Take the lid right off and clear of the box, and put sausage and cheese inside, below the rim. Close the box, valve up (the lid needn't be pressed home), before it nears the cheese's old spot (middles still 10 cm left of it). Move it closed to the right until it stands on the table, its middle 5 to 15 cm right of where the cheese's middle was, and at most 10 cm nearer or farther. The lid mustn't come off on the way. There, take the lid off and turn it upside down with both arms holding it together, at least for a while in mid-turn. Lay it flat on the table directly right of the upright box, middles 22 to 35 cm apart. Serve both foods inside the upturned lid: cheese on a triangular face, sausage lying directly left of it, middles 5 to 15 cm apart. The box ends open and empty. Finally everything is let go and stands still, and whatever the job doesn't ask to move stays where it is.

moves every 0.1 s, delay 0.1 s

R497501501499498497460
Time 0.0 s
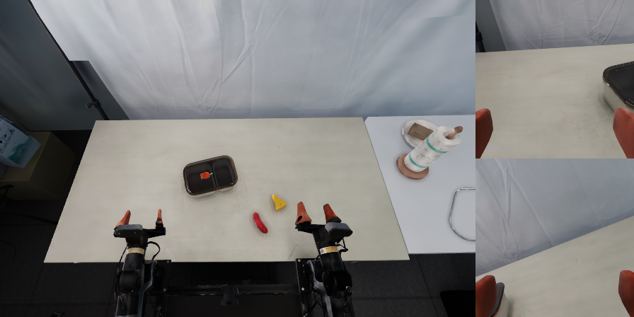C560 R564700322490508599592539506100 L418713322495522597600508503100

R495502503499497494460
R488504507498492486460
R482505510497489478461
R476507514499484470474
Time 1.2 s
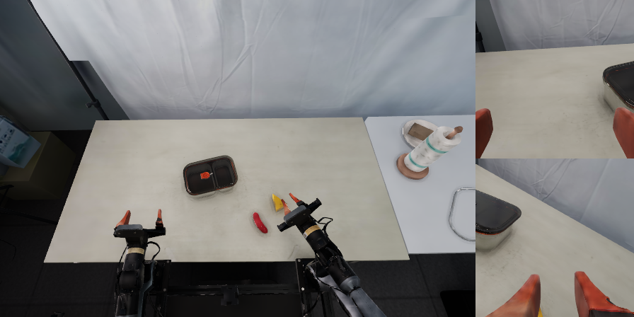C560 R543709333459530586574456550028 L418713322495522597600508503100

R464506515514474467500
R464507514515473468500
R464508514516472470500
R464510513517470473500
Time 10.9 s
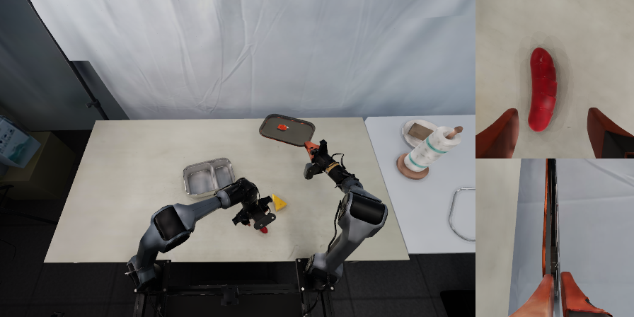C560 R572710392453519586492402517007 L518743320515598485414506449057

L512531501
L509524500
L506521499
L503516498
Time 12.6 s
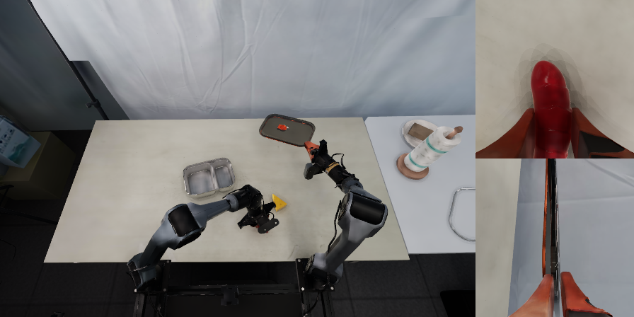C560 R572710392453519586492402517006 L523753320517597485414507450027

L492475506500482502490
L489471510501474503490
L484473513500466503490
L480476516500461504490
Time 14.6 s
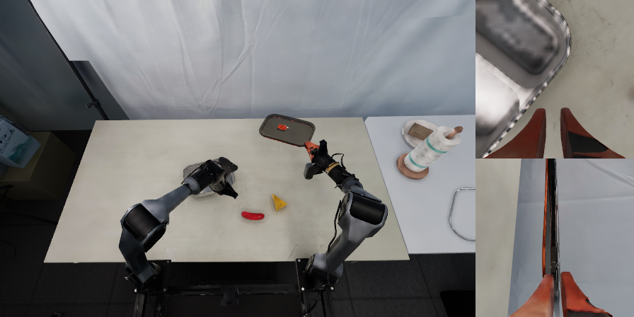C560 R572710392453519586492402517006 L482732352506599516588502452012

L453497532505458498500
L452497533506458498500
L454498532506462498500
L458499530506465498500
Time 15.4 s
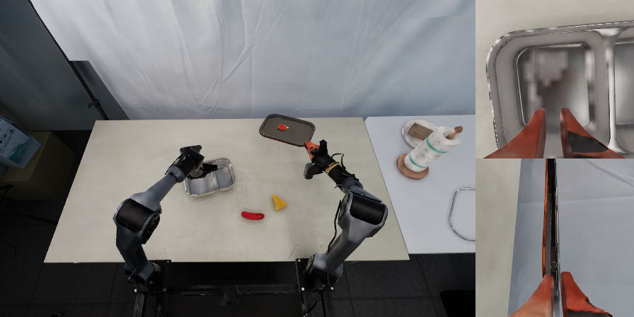C560 R572710392453519586492402517006 L459732367495597523598501520012

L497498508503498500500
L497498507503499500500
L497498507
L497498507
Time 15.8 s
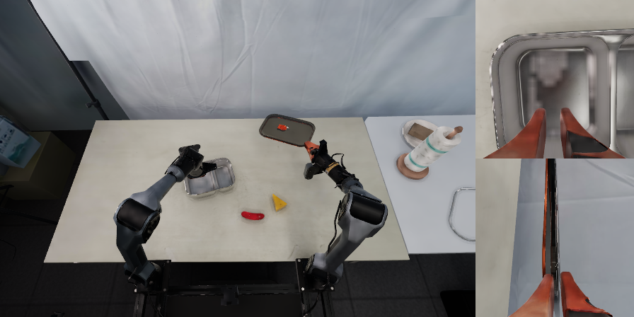C560 R572710392453519586492402517006 L459732367494597523598501521012

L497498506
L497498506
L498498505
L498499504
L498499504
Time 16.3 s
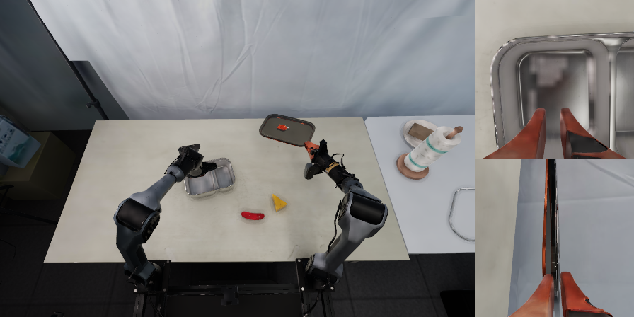C560 R572710392453519586492402517006 L459732368495597524598500521012

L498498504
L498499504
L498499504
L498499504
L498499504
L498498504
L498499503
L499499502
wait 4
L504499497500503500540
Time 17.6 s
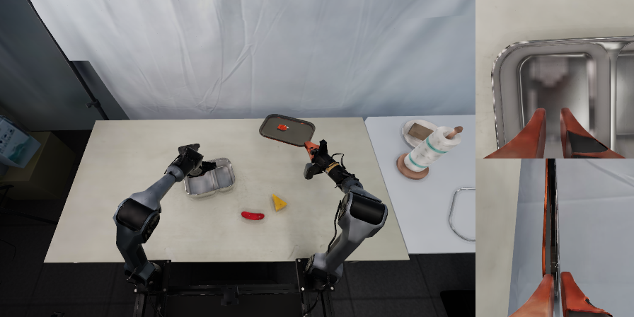C560 R572710392453519586492402517006 L459731368494597525598500522012

L509498493500507500540
L522496483499517500529
L534494473498526500510
L546493462497535500500
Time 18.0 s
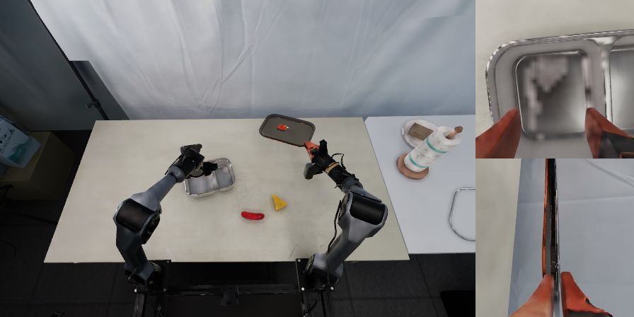C560 R572710392453519586492402517006 L463730366497597526600501509055

L552493455496539500500
L553495453496542500500
L552496454496543500500
L548498455497543500500
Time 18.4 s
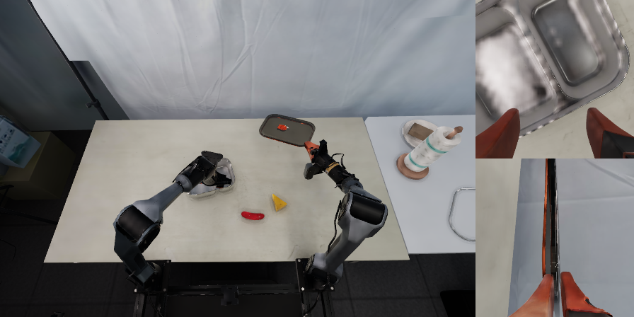C560 R572710392453519586492402517006 L481728354508597522594500465055

L546499456497543500500
L544500459498544499500
L542501462499544498500
L541503466500544498500
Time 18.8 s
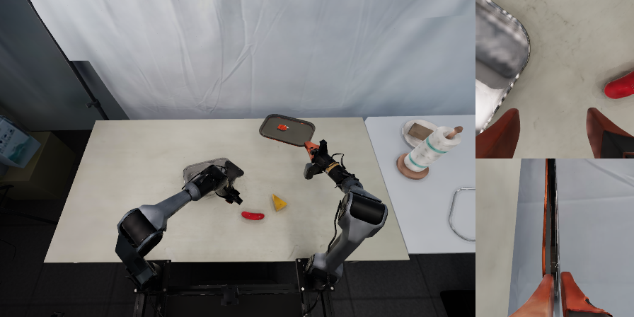C560 R572710392453519586492402517006 L495729341516598513567499426055

L540506469500543498500
L536511473500543498500
L533514475500544497500
L527516480500541497500
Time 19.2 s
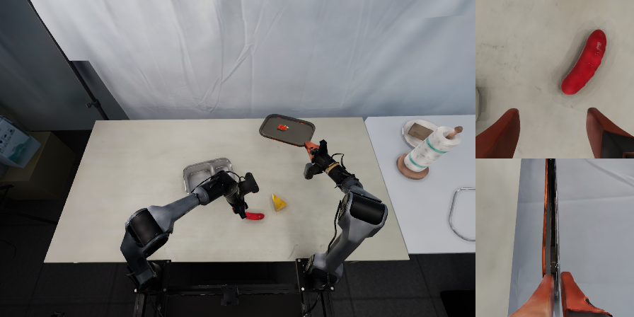C560 R572710392453519586492402517006 L506732333522597503526497403055

L522516484501537497500
L516513488500527497500
L511509491500520498500
L507504493500511498500
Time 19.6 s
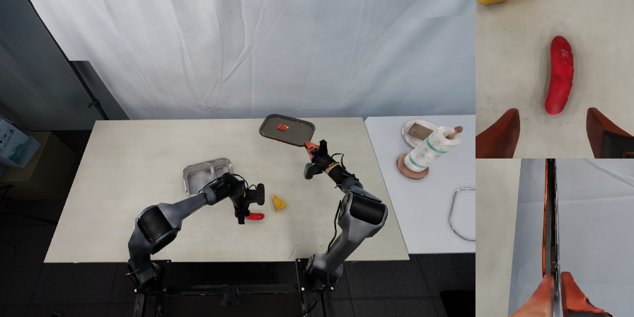C560 R572710392453519586492402517006 L510737330524597495492497400055

L505501494499506498500
L504500495499503499500
L503500494
L503500495
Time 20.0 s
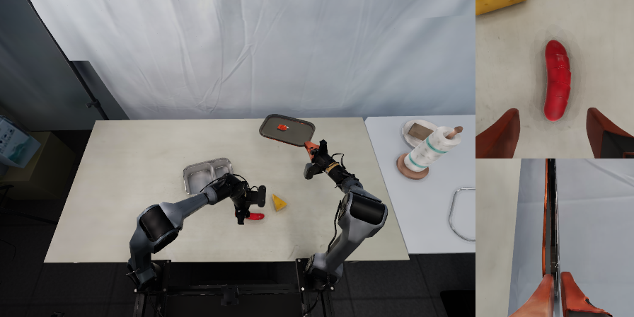C560 R572710392453519586492402517006 L511737329525597495488498401055

L503500495
L502500495
L502500494
L502500494
L502500494
L502500494
L502500494
L502500494
L502500495
L501500496
L500500498
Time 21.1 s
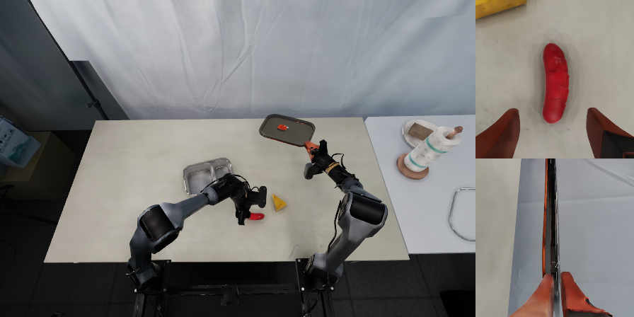C560 R572710392453519586492402517006 L512737329525597494487498401055

L499501498
L499501498
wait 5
L501505499
L502510498
L506522497
L510533497
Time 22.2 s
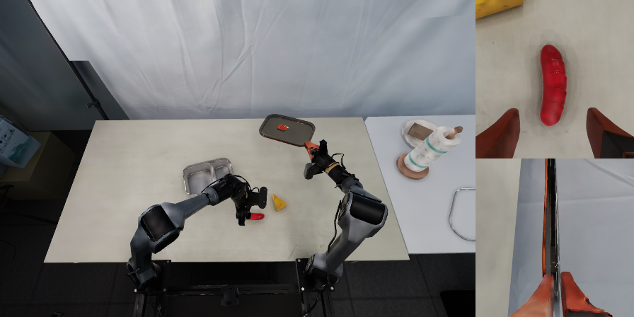C560 R572710392453519586492402517006 L513739328525597493487497401055

L510535498500501499500
L509533499
L507526500
L507521500
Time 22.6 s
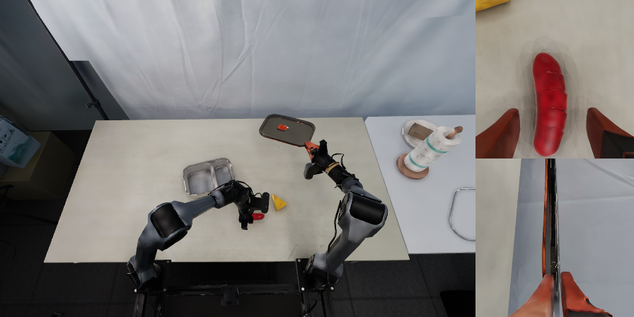C560 R572710392453519586492402517006 L515750327525597492486496401055

L505515500
L503511500
L501506500
L500504501
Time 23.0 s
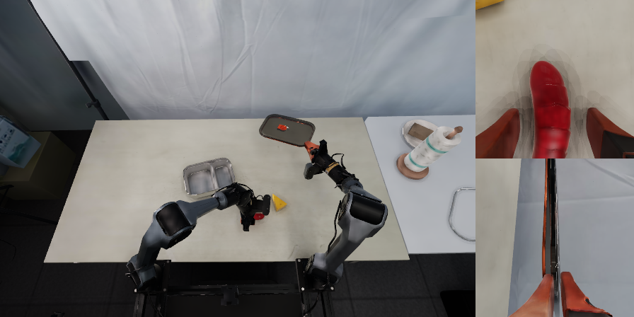C560 R572710392453519586492402517006 L517753327525596493486496401055

L500503501501500500460
L500503500501500500460
L500502500501500500471
L499502500501499500484
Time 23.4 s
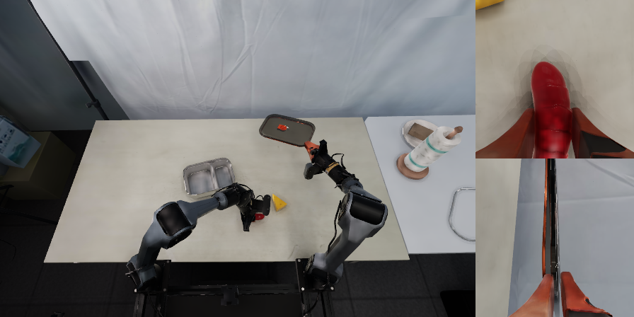C560 R572710392453519586492402517006 L517753327525596493485496401028

L499503501501499500485
L499503501501500501485
L499499501
L499496500
L497488502500495501490
L495479504500491501490
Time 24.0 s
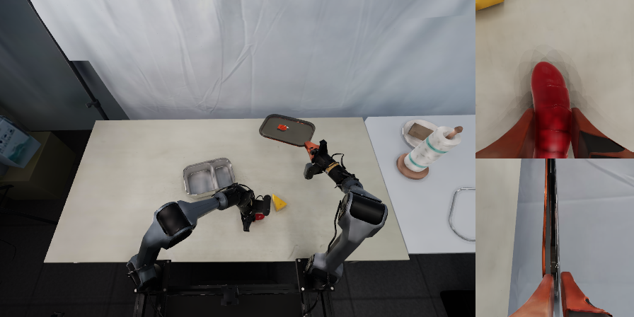C560 R572710392453519586492402517006 L517753327525597493486496401027

L489470509500480501490
L485464515500472501490
L478466521500464502490
L470470525499459503490
